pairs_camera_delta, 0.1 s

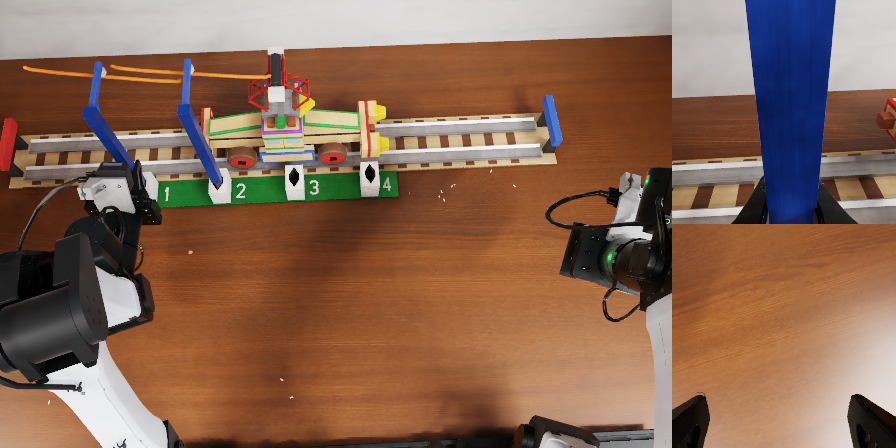R 348 46 744, 12 1 99, 96 27 -11, 68. L -331 -90 904, -2 -89 46, 100 -2 1, 17. Camera 899, 0 -37 -93

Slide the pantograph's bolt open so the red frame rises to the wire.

R: position x=+0 y=+0 z=+0 | L: position x=+2 y=+10 z=+14 rotation rx=-2.9 ry=+0.9 rz=-0.4 grip=-17
